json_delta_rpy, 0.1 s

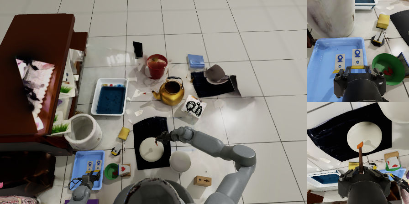R 484 -36 210, 17 61 -77, -96 27 1, 12. L 296 416 71, 56 -2 -83, -3 -100 0, 43. Camera 66 -1 1542, 48 -2 -88, -4 -100 0

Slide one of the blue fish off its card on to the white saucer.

{"right": {"grip": 0.00}, "left": {"position": {"x": 2.9, "y": -4.0, "z": 5.3}, "rotation": {"roll": -0.1, "pitch": -0.3, "yaw": -0.5}, "grip": 0.34}}
